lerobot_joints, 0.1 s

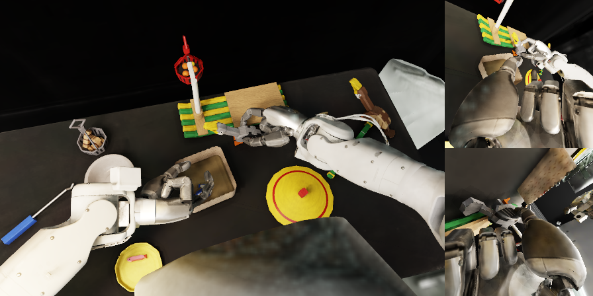R joints 66 -39 2 63 -73 -12 15, 540 -100 54, 7 76 -65, -100 10 1, 27, tips -54 -73 200, -52 -110 200, -28 -75 100, -8 -78 94, 10 -86 82. L joints 53 -55 22 104 116 -44 -15, 421 43 166, 77 -63 -14, -63 -77 0, 35, tips -48 74 196, -47 118 196, -26 77 97, -6 80 93, 13 86 84. Camera 180 34 788, 41 -8 -91, -20 -98 0
{"right_j1.pos": 66.1, "right_j2.pos": -38.6, "right_j3.pos": 2.0, "right_j4.pos": 63.2, "right_j5.pos": -72.7, "right_j6.pos": -11.7, "right_j7.pos": 15.5, "right_grip.pos": 29, "right_thumb_x.pos": -54.0, "right_thumb_y.pos": -72.6, "right_thumb_z.pos": 199.5, "right_index_x.pos": -51.5, "right_index_y.pos": -109.9, "right_index_z.pos": 200.2, "right_middle_x.pos": -28.3, "right_middle_y.pos": -74.7, "right_middle_z.pos": 99.6, "right_ring_x.pos": -8.4, "right_ring_y.pos": -78.0, "right_ring_z.pos": 93.7, "right_little_x.pos": 9.9, "right_little_y.pos": -85.9, "right_little_z.pos": 81.8, "left_j1.pos": 52.9, "left_j2.pos": -55.4, "left_j3.pos": 22.0, "left_j4.pos": 103.7, "left_j5.pos": 115.7, "left_j6.pos": -43.6, "left_j7.pos": -14.9, "left_grip.pos": 35, "left_thumb_x.pos": -48.4, "left_thumb_y.pos": 73.9, "left_thumb_z.pos": 196.2, "left_index_x.pos": -46.8, "left_index_y.pos": 117.7, "left_index_z.pos": 196.3, "left_middle_x.pos": -25.9, "left_middle_y.pos": 77.2, "left_middle_z.pos": 97.3, "left_ring_x.pos": -5.6, "left_ring_y.pos": 79.5, "left_ring_z.pos": 93.1, "left_little_x.pos": 13.2, "left_little_y.pos": 86.3, "left_little_z.pos": 83.9}

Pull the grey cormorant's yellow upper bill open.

{"right_j1.pos": 65.6, "right_j2.pos": -37.3, "right_j3.pos": 1.8, "right_j4.pos": 60.8, "right_j5.pos": -72.7, "right_j6.pos": -11.8, "right_j7.pos": 16.9, "right_grip.pos": 0, "right_thumb_x.pos": -54.1, "right_thumb_y.pos": -72.4, "right_thumb_z.pos": 199.6, "right_index_x.pos": -51.8, "right_index_y.pos": -110.4, "right_index_z.pos": 200.3, "right_middle_x.pos": -28.3, "right_middle_y.pos": -74.7, "right_middle_z.pos": 99.6, "right_ring_x.pos": -8.4, "right_ring_y.pos": -78.1, "right_ring_z.pos": 93.6, "right_little_x.pos": 9.9, "right_little_y.pos": -85.9, "right_little_z.pos": 81.8, "left_j1.pos": 52.9, "left_j2.pos": -55.4, "left_j3.pos": 22.0, "left_j4.pos": 103.7, "left_j5.pos": 115.7, "left_j6.pos": -43.6, "left_j7.pos": -14.9, "left_grip.pos": 37, "left_thumb_x.pos": -48.4, "left_thumb_y.pos": 73.9, "left_thumb_z.pos": 196.2, "left_index_x.pos": -46.5, "left_index_y.pos": 116.9, "left_index_z.pos": 196.1, "left_middle_x.pos": -25.9, "left_middle_y.pos": 77.2, "left_middle_z.pos": 97.3, "left_ring_x.pos": -5.6, "left_ring_y.pos": 79.5, "left_ring_z.pos": 93.1, "left_little_x.pos": 13.2, "left_little_y.pos": 86.3, "left_little_z.pos": 83.8}
